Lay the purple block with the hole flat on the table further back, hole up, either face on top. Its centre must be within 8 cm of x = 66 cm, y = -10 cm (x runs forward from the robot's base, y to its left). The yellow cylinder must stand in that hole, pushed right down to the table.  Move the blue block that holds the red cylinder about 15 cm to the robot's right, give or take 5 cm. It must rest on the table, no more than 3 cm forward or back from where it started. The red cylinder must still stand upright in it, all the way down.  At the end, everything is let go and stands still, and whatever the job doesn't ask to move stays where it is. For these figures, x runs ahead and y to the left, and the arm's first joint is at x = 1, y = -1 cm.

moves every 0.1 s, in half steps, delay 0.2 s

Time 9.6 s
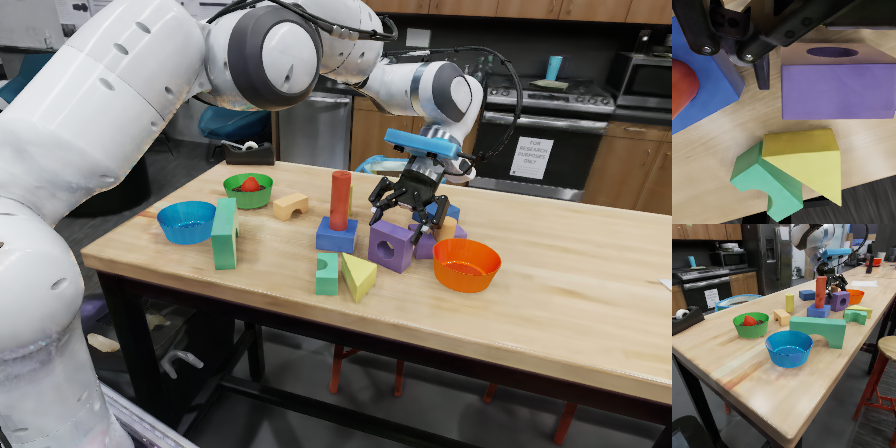C529 R527600413455569444422500563088e472518380

R504502500500498500460
R504502500500498500460
R504502500500498500460
R504502500500498500460
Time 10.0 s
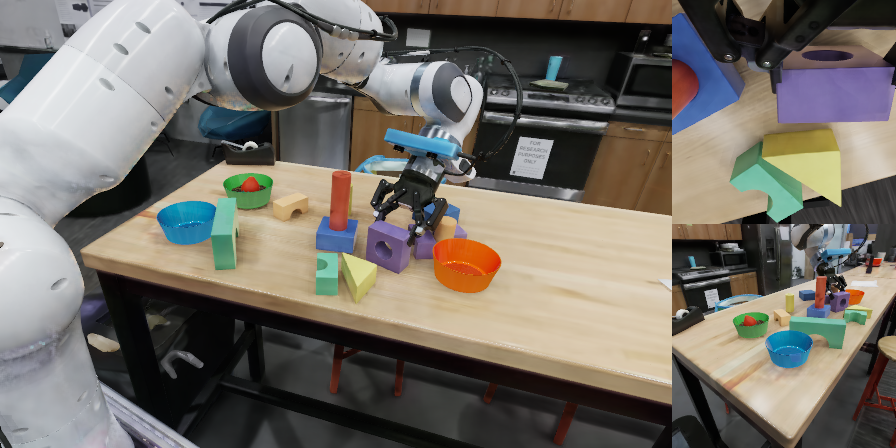C529 R527600413455569444422500563071e472518380

R504500500500498500460
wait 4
R503482499
R502464501
R500420504
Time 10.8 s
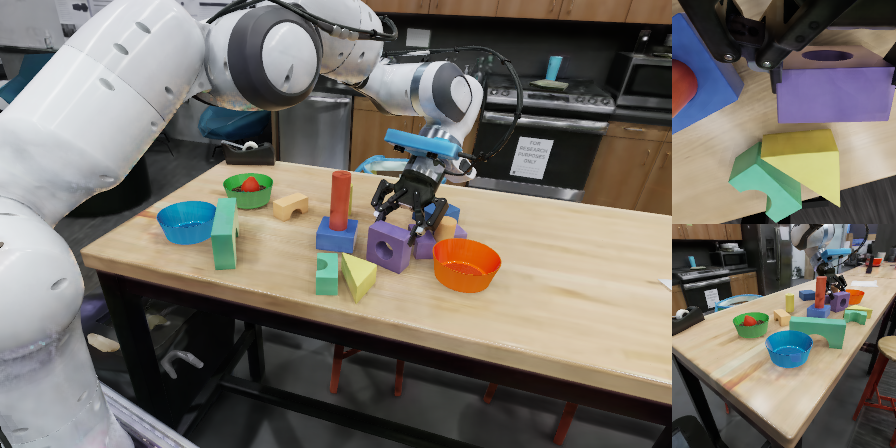C529 R527600412455570444422500562071e472518380

R496380505502498501490
R494346521511496498490
R492328538519494494490
R491354565534490489490
